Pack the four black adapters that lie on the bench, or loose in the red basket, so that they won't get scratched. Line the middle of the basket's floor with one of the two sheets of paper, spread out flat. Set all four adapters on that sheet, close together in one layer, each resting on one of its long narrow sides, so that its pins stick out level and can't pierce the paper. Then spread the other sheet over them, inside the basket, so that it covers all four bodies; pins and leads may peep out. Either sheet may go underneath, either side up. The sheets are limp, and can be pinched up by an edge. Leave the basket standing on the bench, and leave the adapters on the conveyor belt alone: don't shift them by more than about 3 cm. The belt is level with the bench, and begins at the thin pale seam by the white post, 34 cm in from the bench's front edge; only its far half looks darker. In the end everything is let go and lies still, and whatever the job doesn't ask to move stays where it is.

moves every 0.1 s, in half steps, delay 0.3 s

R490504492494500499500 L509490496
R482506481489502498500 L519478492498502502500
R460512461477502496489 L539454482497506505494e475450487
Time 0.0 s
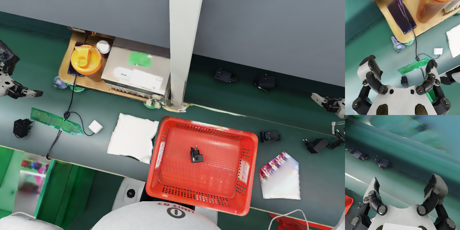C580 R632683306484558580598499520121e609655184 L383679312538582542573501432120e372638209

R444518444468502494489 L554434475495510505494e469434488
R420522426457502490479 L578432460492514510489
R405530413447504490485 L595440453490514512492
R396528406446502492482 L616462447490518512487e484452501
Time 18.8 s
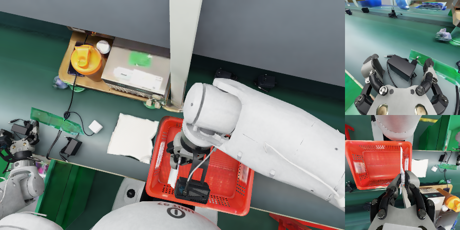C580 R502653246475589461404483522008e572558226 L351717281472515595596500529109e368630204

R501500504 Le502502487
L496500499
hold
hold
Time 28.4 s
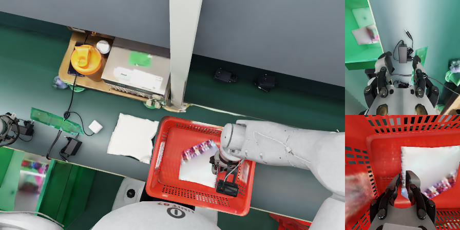C580 R544723235490590458403500523030e578593244 L351707275471595509531501595053e383573244

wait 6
L502510502
L504522501502498502500
L504540499
L506554497
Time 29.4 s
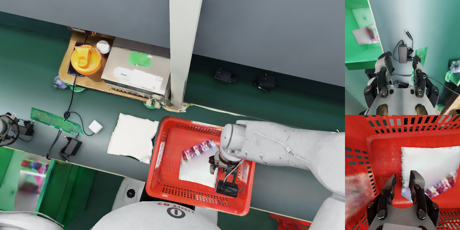C580 R544723235490590458403500523034e578593244 L351708275471595509531500595053e382574244

L502548498
L502536500
L500522502
L500516500
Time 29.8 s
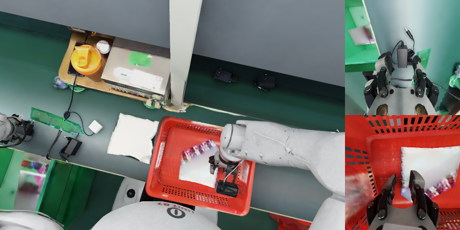C580 R544723235490590458403500523034e578593244 L351717274471595509530500595053e379580244

L498508500500500500460
L498502500500500500460
L500500502500500500469
L502500500500500500480
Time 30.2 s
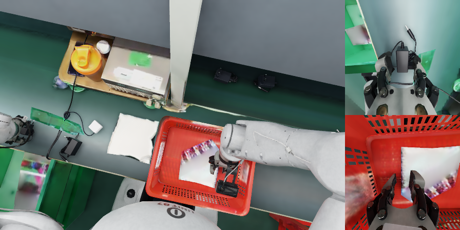C580 R544723235490590458403500523034e578593244 L351720275471595509530500596041e377584243

L500500502500500500480
L500500502500502500479
hold
hold
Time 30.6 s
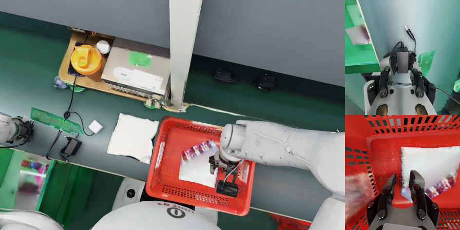C580 R544723235490590458403500523034e578593244 L351720275471595509529500596030e377585243

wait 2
R500486500 L502484500
R500472500 L506468499
R507442503500502500500 L533450502499516494490
R512416508500506500500 L560442503496528489490
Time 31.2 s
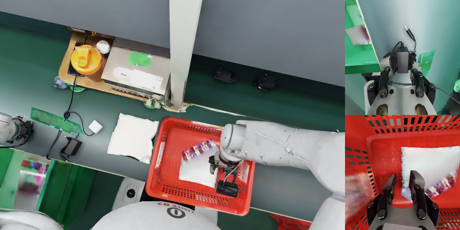C580 R544722235490590458403500523034e578591243 L351719275471595509530500595030e378582243

R537400523500520500500 L596450502490546482490
R558394536500532502500 L620464499488558478490
R583408547502544500507e574440420 L636472496484562479490
R594422551502548500507e572460421 L638472495482564481490
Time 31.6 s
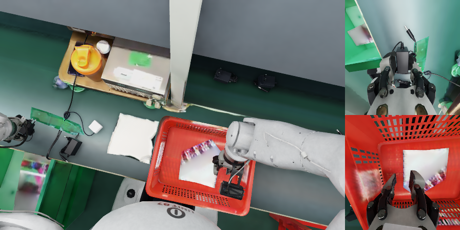C580 R547707236487589457404500529034e583581237 L362709275480597511548500587030e385573246

R607456558500556500510 L640470497480566483490
R621484566500562500506 L639472493481566487490e542474516
R624514563500564500508 L641472491482568491490e542478518
R622530560500562500505 L644472486484568493490
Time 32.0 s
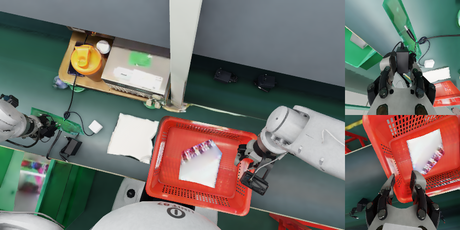C580 R564692245473589463419500559042e595573224 L389704274497600503582500557030e394565249

R616548553498558500505 L646470484487568494490
R612558551498556500500e544580497 L644472476487570498490
R596558542498548500500e535576499 L642472474492572500490
R579550538500542500500 L643472470496572501490e573486518
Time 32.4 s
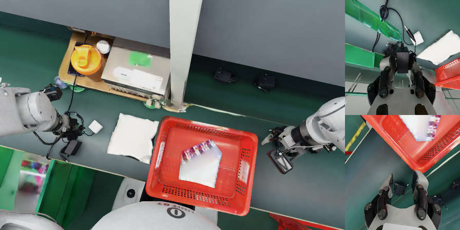C580 R588696258459589478452499588050e605581220 L418698272501600492599500512030e405560253

R554536526500528500500 L640470464502572500490e569486511
R540526517500518500500 L643470460503572495490
R522514510498512500500 L638470455507572495490
R513508506498508500500 L636472453509572492490
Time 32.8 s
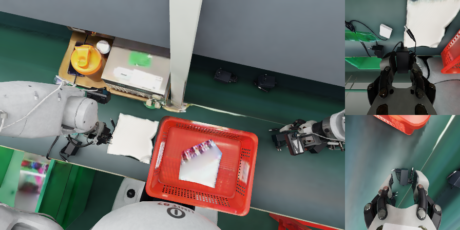C580 R604706265454588491479499598051e610592220 L445692267495599491593501463030e421556257

R505504503 L633478450512570487490
L631484450513570485490e565500499
L628502444511568482490e565516510
L629518440508566478490
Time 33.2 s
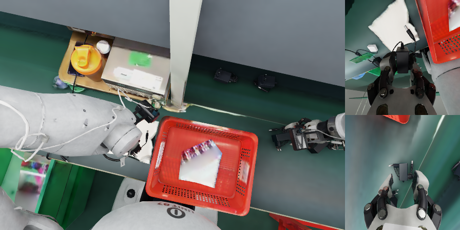C580 R607708267454588493485500599051e610596220 L473687258498600499564500423030e436554257

L623542439506564476490
L617562440503562475490
L596566440500552478490
L583560443499544482490
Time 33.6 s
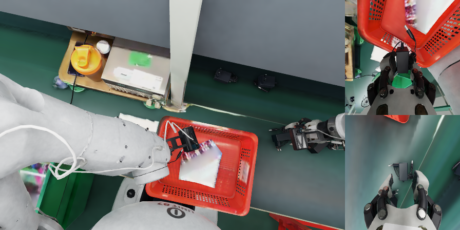C580 R607708267453588493485500599051e610596221 L498690248514599504521501402030e452559258

L559544458497532486490e536560519
L541532470498522490490e515552524
L523518483499510494490
L516510489499506496490
